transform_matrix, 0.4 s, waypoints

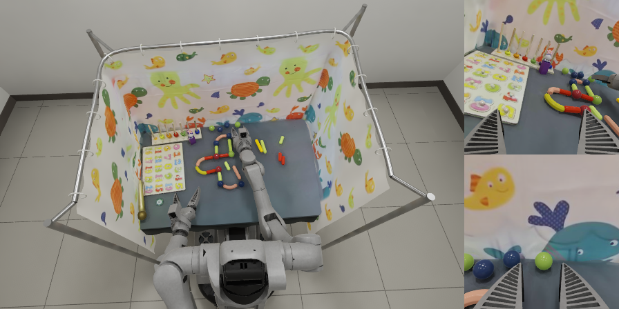R 755 -30 53, 90 10 -43, 11 -99 -1, 54. L 354 246 95, 92 -3 -38, 10 -94 33, 119. Camera -89 28 1296, 48 -1 -88, -3 -100 -1
right matrix: 0.429 0.109 0.897 0.755 0.042 -0.994 0.101 -0.030 0.902 -0.005 -0.431 0.053; gripper: 0.054
left matrix: 0.366 0.104 0.925 0.354 0.340 -0.940 -0.029 0.246 0.866 0.325 -0.379 0.095; gripper: 0.119

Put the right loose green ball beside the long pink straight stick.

right matrix: 0.446 0.099 0.889 0.792 0.044 -0.995 0.088 -0.030 0.894 0.000 -0.449 0.048; gripper: 0.056
